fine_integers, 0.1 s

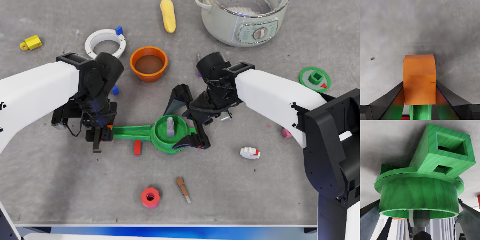R 321 20 46, -21 68 -70, -95 -30 0, 84. L 315 176 32, -1 0 -100, 100 3 -1, 31. Camera 4 -1 706, 46 0 -89, 3 -100 2
32053,2025,4592,-20473,15067,8591,8382,31462,17642,3235,-21850,-22492,189,3065

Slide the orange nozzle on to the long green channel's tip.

32052,2016,4596,-20476,15082,8592,4248,31439,16236,3127,-22120,-22559,445,0
